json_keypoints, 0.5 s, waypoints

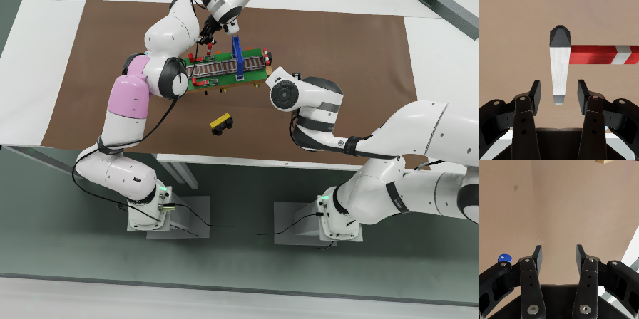R 329 -176 195, 50 -27 -82, 86 7 50, 45. L 707 231 26, 1 58 -81, -100 3 1, 46. Camera -195 18 1042, 30 1 -95, 5 -100 1
{"right": {"points": [268.7, -143.5, 293.2, 301.2, -178.4, 178.4, 356.8, -174.2, 211.0]}, "left": {"points": [705.5, 161.3, 123.7, 673.9, 231.8, 26.1, 739.8, 230.0, 25.7]}}

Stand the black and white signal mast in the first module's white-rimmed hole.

{"right": {"points": [268.7, -143.5, 293.2, 300.9, -178.3, 178.3, 357.0, -174.1, 211.2]}, "left": {"points": [703.8, 167.9, 117.0, 674.1, 238.2, 18.8, 739.8, 235.6, 19.1]}}
